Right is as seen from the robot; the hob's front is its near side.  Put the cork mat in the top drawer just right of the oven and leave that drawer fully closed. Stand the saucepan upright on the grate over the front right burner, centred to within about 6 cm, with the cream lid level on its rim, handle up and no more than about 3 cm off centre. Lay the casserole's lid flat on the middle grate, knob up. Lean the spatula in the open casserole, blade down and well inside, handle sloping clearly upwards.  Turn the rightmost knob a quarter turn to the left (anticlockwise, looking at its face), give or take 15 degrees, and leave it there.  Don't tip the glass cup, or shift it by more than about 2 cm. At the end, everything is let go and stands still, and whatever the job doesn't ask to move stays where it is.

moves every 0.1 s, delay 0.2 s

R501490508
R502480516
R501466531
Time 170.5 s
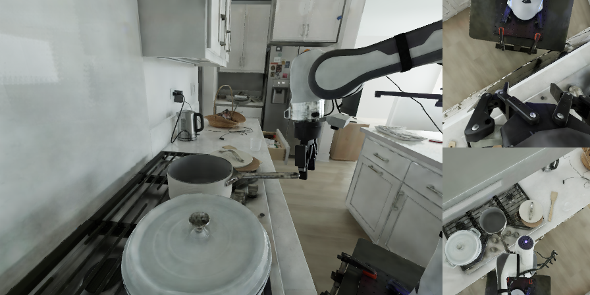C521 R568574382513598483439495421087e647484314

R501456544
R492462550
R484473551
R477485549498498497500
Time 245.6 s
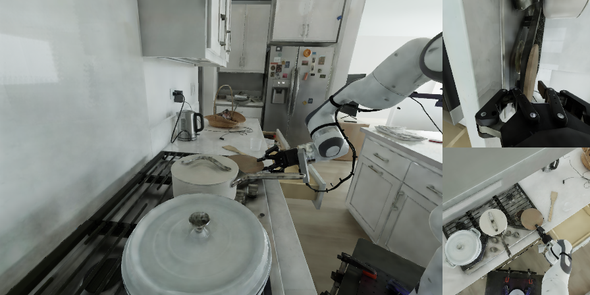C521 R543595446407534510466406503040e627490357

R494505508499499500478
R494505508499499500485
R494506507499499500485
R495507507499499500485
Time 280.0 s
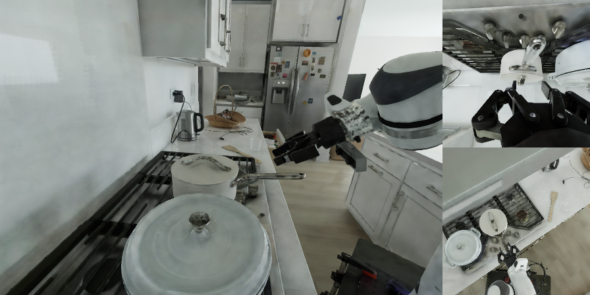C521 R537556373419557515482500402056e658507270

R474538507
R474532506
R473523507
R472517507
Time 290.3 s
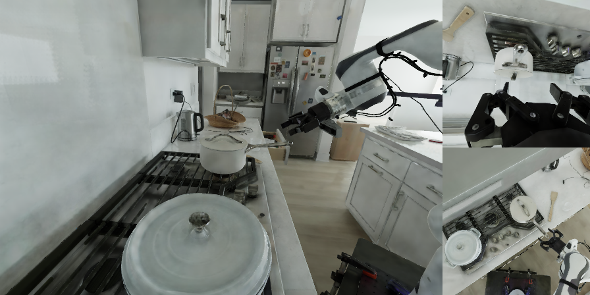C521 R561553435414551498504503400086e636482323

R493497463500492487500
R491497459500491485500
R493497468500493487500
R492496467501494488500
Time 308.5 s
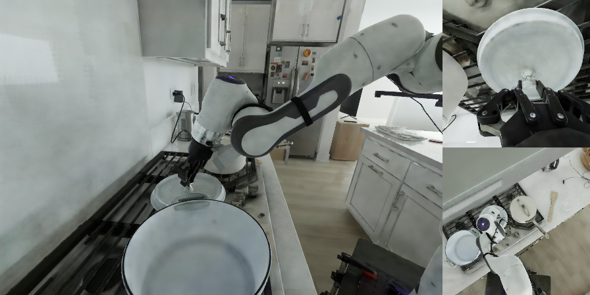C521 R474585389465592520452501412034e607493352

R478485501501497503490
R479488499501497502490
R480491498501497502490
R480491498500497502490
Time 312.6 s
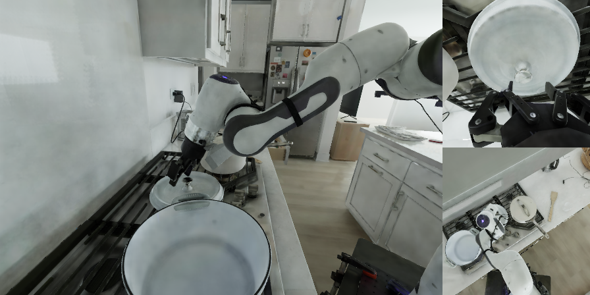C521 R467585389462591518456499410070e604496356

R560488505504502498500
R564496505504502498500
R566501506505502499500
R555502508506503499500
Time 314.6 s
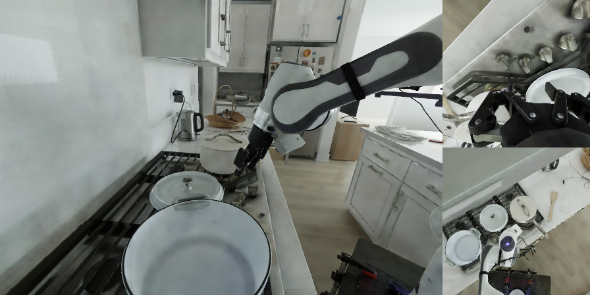C521 R520579394472595516433493426070e624485308

R513505516493529494500
R511506516493529494500
R510508517492529494500
R510508517492529495500
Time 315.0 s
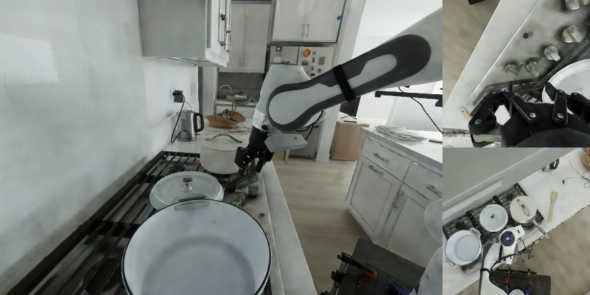C521 R525581397484598515413493451070e621485309

R509508517492529495500
R509507516492527495500e497497536
R506505513494521496500
R504504511494519497500
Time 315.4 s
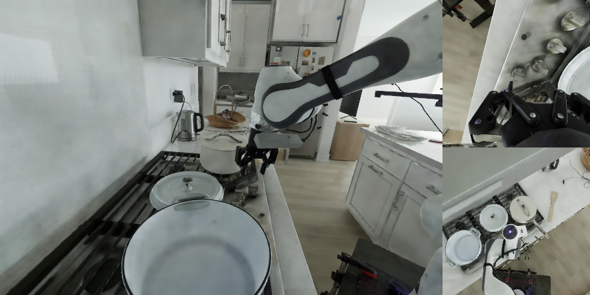C521 R529584400493599510403495476070e618485315

R504504511495518497500
R505504511495518496500
R504503509497514497500
R504503509497513498500
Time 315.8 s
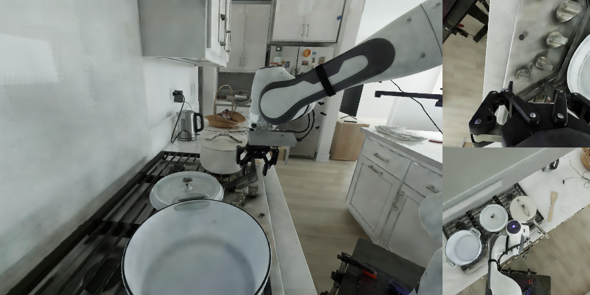C521 R531586402497600504400497493070e618484323

R504503509497514497500
R504502508498511497500
R503501507499508498500
R502500506500505499500
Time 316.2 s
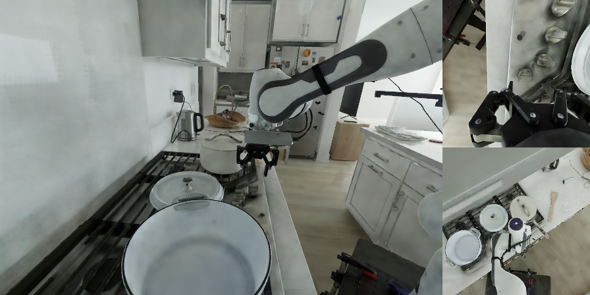C521 R531587404499600500400499504070e618484327

R502500505501504499500
R503499504501504499500
R503499504501504498500
R503499505501504498500
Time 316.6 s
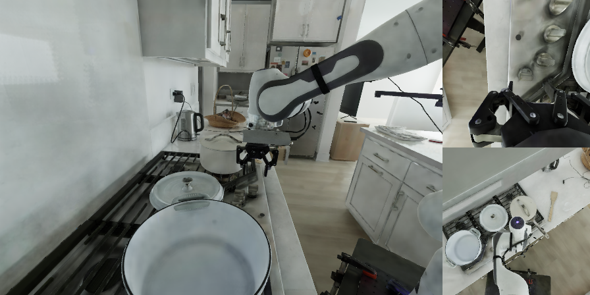C521 R531587404499600499400499507070e619484329

R503499505501504499500
R503500505501503499500
R503500505501503499500
R503500505501503499500
R503500505501503499500
R503500505501503499500
R503511506502504499491
R503520506502505498491
R501523505502504499494
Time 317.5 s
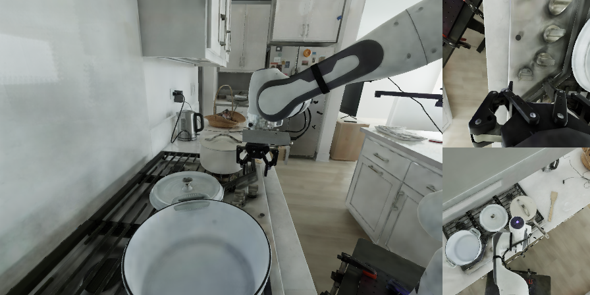C521 R532587404500600499400500508069e619484330

R499526504502503500500
R498526504502503501500
R498524503502502502500
R498519503502502502500
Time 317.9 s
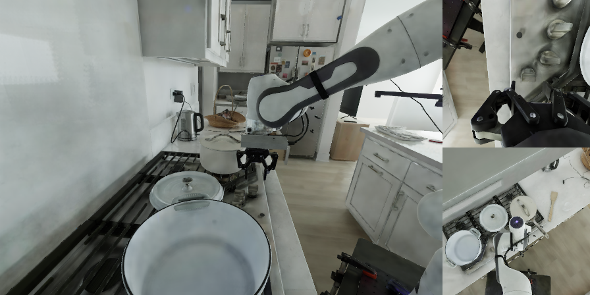C521 R532591405502600499401503511060e619485334

R499517503
R499515503
R499515502
R499516501
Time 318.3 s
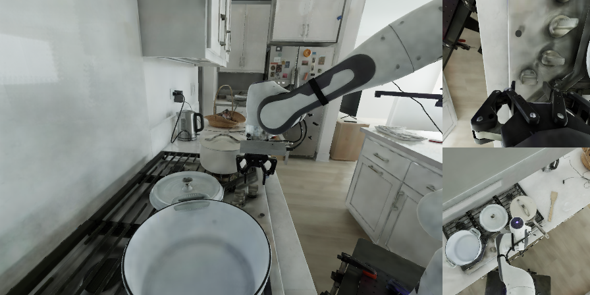C521 R532596405502600499401502512060e620485338

R499516501
R500513501
R499510501
R499508501502501501460
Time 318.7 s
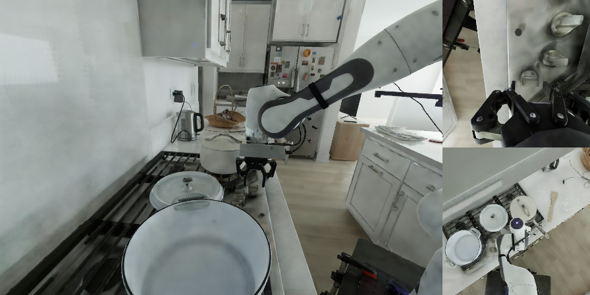C521 R532598405502600499401502512060e620486340

R499506502503501501460
R499506501502501501460
R499505501502501501460
R501506501502501501461
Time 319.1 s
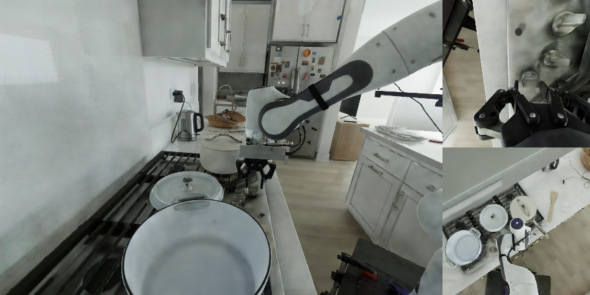C521 R532599406502600499401502512043e620486341

R502506501502501501463
R502506501502501501463
R502506501502501501463
R502506501
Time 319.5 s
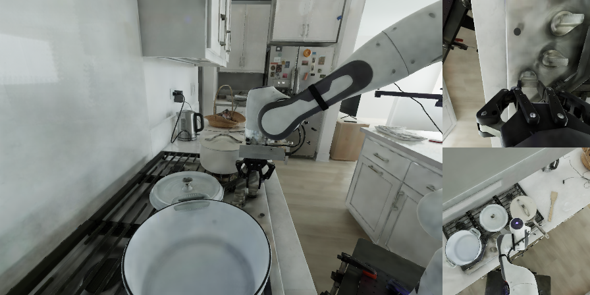C521 R532599406502600500401502512037e620486341

R502506501
R502506501
R502506501
R502506501502489501490
R502506501502477501490
R502506501502456501490
R502506501502442501490
R502506501502452501490
R503506501501446501490
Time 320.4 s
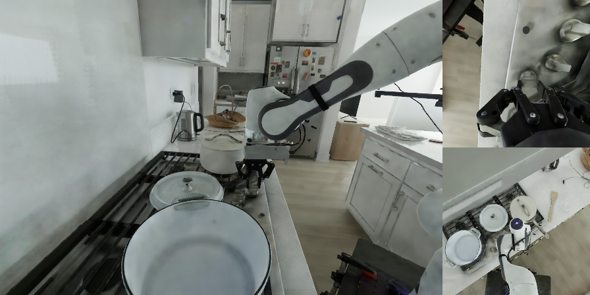C521 R532599406501600500401501487037e620486341

R503506501501441501490
R504506501501451501490
R504506501501445501490
R505506502500441502490
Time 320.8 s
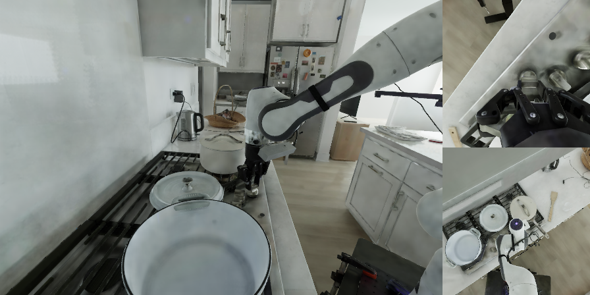C521 R531599406501600501422501437037e620486341

R505506502500451502490
R506506502500457502490
R506506503501460501490
R506506503501472501525
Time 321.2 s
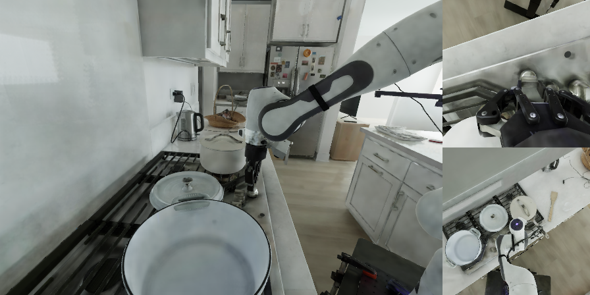C521 R531599405500600500464500407037e620486341

R506506504501483501525
R506506504501491501525
R505504504501495501518
R501500503501497501509
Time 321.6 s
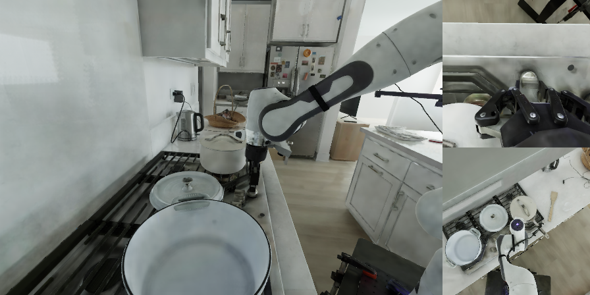C521 R531600405500600500489500401048e620486341

R500499502501497502500
R499499502501497502500
R499499502
hold
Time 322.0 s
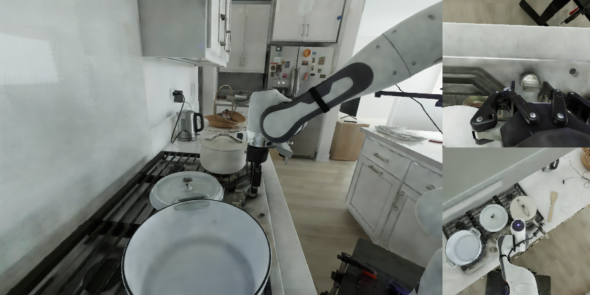C521 R532601406500600500490500400062e621486341

hold
hold
hold
hold
R501498501
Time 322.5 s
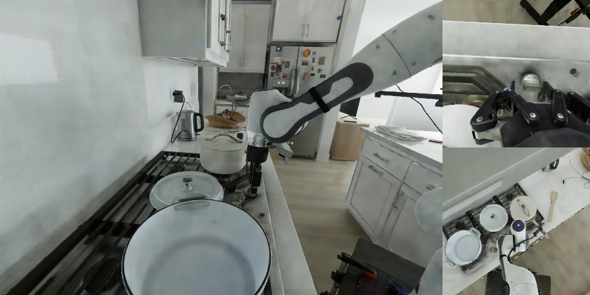C521 R532601406499600500492500400062e621486341

R502498500
R502498500
R502499500
R502499500
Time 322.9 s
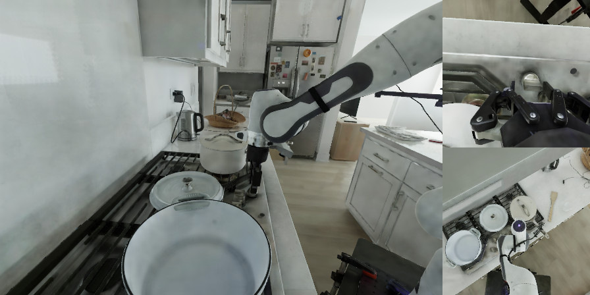C521 R532601406498600500493500400062e621486341

hold
hold
hold
hold
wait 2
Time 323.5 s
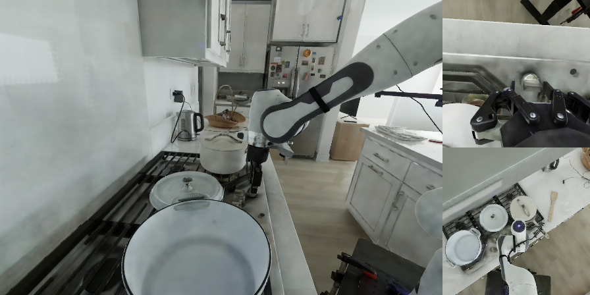C521 R532601406498600500493500400062e620485340

hold
hold
hold
hold
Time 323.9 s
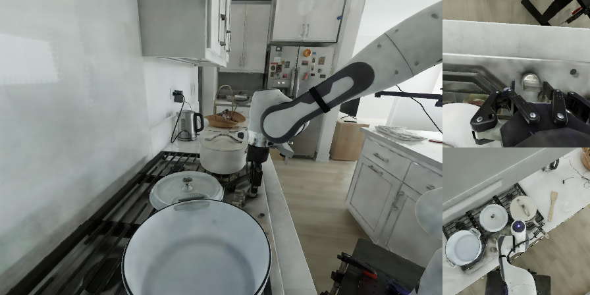C521 R532601406498600501493501400062e620485339

hold
R500487499
R501474499
R504452499
R507434498
R511420501501500497500
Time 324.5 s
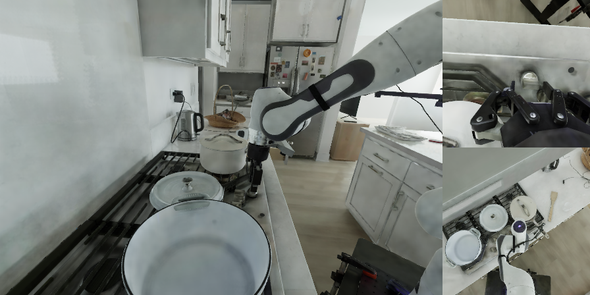C521 R532599406497600500493500400062e620485337

R514414501502500497500
R516414506501501498500
R519418511500503499500e505500481
R518438521499507501486
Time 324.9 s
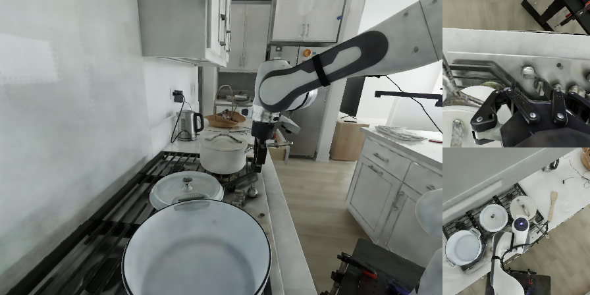C521 R534578407497600502492502400062e617485321

R516458530499511503486
R514475536498514504490
R513488541497517505500
R510495545498518506500
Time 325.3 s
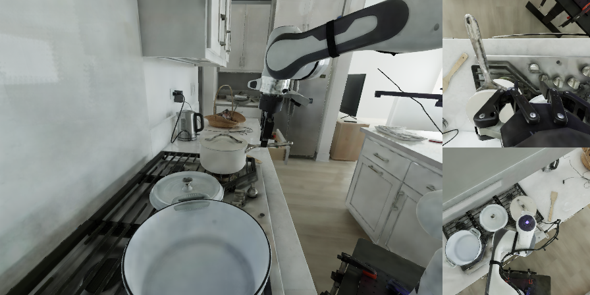C521 R539559415495600508485507401048e617485316

R507499547498518506500
R506501550499519506500
R506502552500519506500
R505502551500519506500
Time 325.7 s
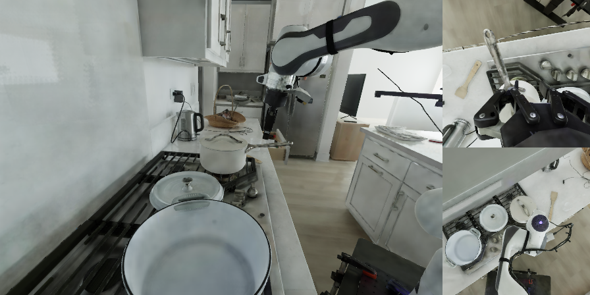C521 R543556425491599510471507404048e618484319

R504502551500519506500
R504503552500519507500
R503503551500518507500
R503503552500519507500
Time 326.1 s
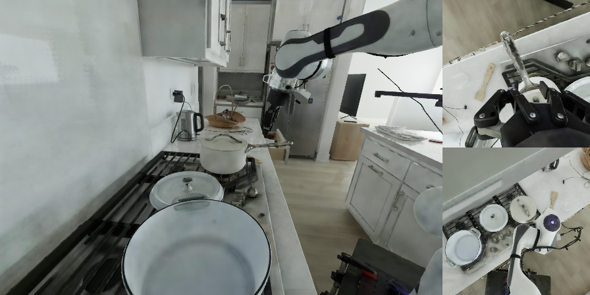C521 R547556440486598515453507412048e620484329

R503503553500519507500
R502504552500519507500
R502507552500518508500
R502511553500518508500
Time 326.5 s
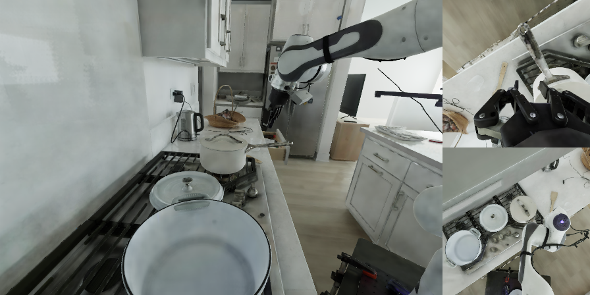C521 R550556454484596521438507422048e623485337

R503514555500519508500
R502513542498514506500
R499523538498511505500
R497531536498510504500
